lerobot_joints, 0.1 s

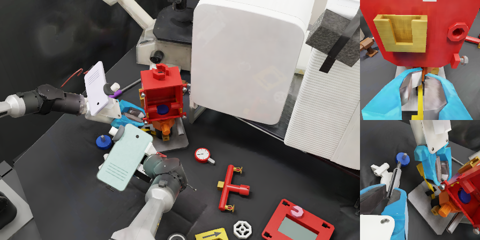R joints 20 78 -46 62 43 11, 302 -5 131, 36 71 -61, 87 -2 49, 13. L joints -7 90 -53 -76 30 -129, 441 63 99, 62 -60 -50, -70 -72 0, 9. Camera -191 -482 1119, 53 34 -78, 54 -84 0
{"right_j1.pos": 20.2, "right_j2.pos": 77.5, "right_j3.pos": -46.4, "right_j4.pos": 62.3, "right_j5.pos": 42.5, "right_j6.pos": 11.1, "right_grip.pos": 10, "left_j1.pos": -6.5, "left_j2.pos": 89.9, "left_j3.pos": -53.5, "left_j4.pos": -75.8, "left_j5.pos": 30.0, "left_j6.pos": -129.3, "left_grip.pos": 7}

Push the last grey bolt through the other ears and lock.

{"right_j1.pos": 17.7, "right_j2.pos": 79.7, "right_j3.pos": -44.5, "right_j4.pos": 68.3, "right_j5.pos": 40.0, "right_j6.pos": 16.6, "right_grip.pos": 0, "left_j1.pos": -6.5, "left_j2.pos": 89.9, "left_j3.pos": -53.5, "left_j4.pos": -75.8, "left_j5.pos": 30.0, "left_j6.pos": -129.3, "left_grip.pos": 0}
